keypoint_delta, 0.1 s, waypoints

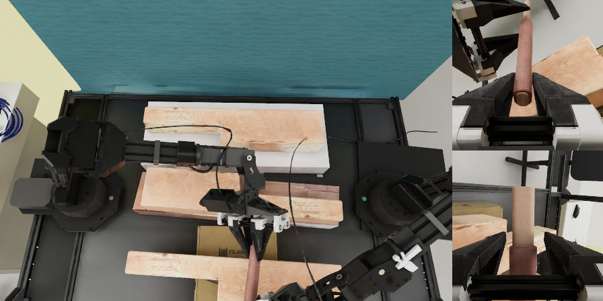R 50 677 -95, -76 59 -27, -60 -80 -4, 42. L 57 663 18, 6 34 -94, -78 61 17, 18. Camera 915, 0 94 35, 100 0 0

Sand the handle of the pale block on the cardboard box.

R518483490502500498501500498 L494498500514489497486511503
